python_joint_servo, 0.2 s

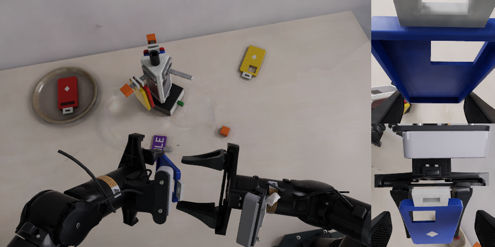R joints 30 72 -25 -44 -50 -3, 196 -7 285, 36 93 -2, 78 -29 55, 79. L joints -39 77 -57 -22 39 91, 245 44 239, 35 -54 -77, -78 28 -56, 59. Camera 116 11 764, 37 -8 -92, -21 -98 0
right.servo_j([0.515, 1.257, -0.429, -0.761, -0.867, -0.049])
right.gripper.move(0.079)
left.servo_j([-0.675, 1.352, -0.997, -0.392, 0.688, 1.596])
left.gripper.move(0.059)

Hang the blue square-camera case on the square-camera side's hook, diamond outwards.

right.servo_j([0.536, 1.296, -0.452, -0.731, -0.845, -0.082])
right.gripper.move(0.080)
left.gripper.move(0.018)
